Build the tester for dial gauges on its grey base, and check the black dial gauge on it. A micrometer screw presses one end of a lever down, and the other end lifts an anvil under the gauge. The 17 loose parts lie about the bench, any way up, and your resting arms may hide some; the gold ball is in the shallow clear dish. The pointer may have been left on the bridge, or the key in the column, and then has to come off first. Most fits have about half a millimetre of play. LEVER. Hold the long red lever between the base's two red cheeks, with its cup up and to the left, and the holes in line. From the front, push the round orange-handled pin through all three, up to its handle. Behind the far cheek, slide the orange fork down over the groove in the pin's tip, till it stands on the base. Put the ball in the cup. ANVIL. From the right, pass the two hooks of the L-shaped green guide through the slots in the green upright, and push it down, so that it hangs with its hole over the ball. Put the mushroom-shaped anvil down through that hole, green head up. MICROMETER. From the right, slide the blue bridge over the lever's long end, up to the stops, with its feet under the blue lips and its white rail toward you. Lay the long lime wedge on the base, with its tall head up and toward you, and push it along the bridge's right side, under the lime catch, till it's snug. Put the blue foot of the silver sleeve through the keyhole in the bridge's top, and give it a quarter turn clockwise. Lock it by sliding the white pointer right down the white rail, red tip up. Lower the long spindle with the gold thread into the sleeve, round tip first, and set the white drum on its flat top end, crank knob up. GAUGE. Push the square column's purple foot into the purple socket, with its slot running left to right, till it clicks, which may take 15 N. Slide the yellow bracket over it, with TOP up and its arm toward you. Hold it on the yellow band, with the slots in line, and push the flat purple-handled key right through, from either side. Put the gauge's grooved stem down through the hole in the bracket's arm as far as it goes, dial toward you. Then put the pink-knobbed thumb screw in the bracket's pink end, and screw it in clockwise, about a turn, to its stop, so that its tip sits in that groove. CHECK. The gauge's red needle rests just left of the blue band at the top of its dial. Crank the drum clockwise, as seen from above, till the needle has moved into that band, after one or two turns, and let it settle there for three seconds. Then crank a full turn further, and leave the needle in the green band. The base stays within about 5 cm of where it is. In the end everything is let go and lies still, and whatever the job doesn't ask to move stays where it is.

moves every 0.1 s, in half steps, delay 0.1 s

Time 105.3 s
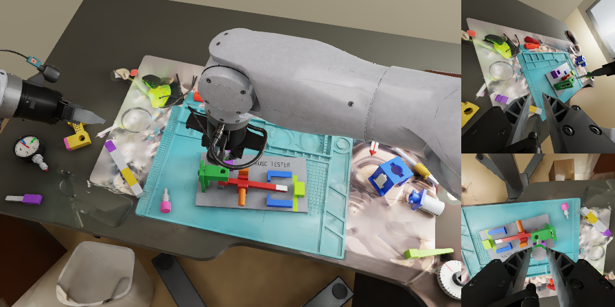C562 R495662334491600502406491532023e561575289 L434660354568571516567448447019e396587272

R498512498497500492490
R498512498499500492490
R498510498499498494490
R500506498
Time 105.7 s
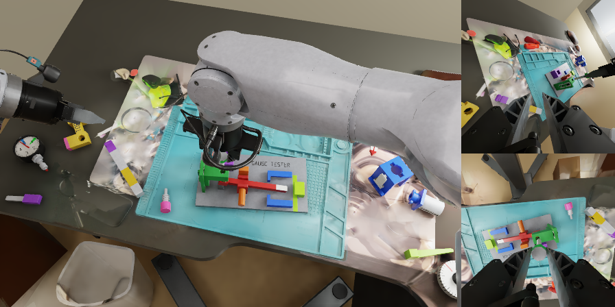C562 R495664333496600501405496531023e557576290 L434660354568571516567448447019e396587272

R502504502
hold
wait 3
R502502500502500498490
R504504497501500496490
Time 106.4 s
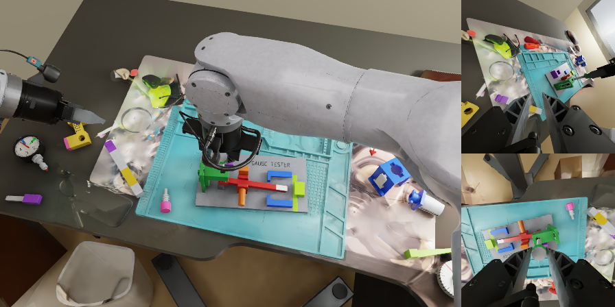C562 R495665334497600501405497531023e556577290 L434660354568571516567448447019e396587272

R501508496
R500510500
R500510500
R500508500
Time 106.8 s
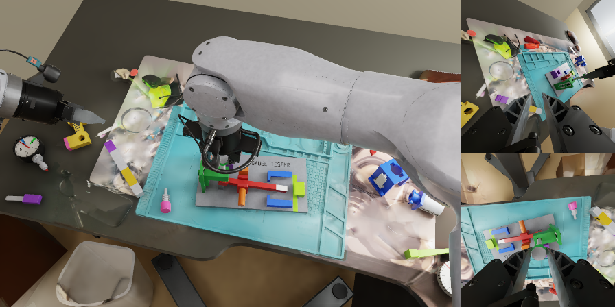C562 R495666333498600501405498531023e556577290 L434660354568571516567448447019e396587272

R500508500
R498512500
R498512500
R500510500
